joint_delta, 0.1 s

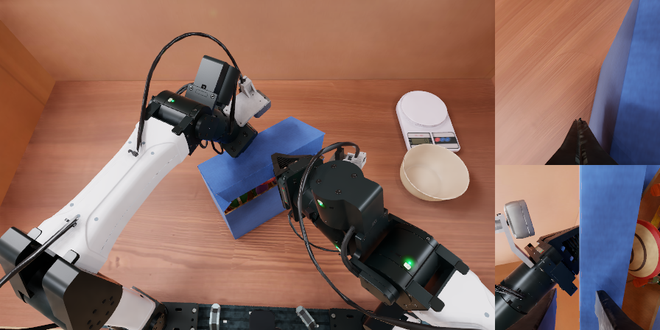R joints 46 60 57 -23 11 97, 266 -22 316, 75 50 -44, -38 -22 -90, 29. L joints -26 97 91 -52 8 20, 380 46 239, 42 -34 -84, -72 -69 -7, 0. Camera 49 6 752, 44 5 -90, 3 -100 -4

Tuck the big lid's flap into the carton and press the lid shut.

R503516465500496503501 L490497494488538494500
